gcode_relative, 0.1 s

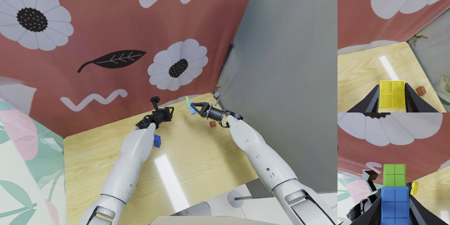R 605 -64 235, 48 87 -8, 28 -24 -93, 31. L 622 53 170, 71 -55 -44, -22 -77 60, 30. Base. Head 0 61. Camera 160 60 962, 49 0 -87, 0 -100 0

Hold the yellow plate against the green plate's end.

T1 G91 G1 X0.0 Y0.0 Z0.0 A0.0 B0.0 C0.0 S20.9
T2 G91 G1 X-5.7 Y7.5 Z6.4 A-3.9 B-0.2 C0.3 S20.2
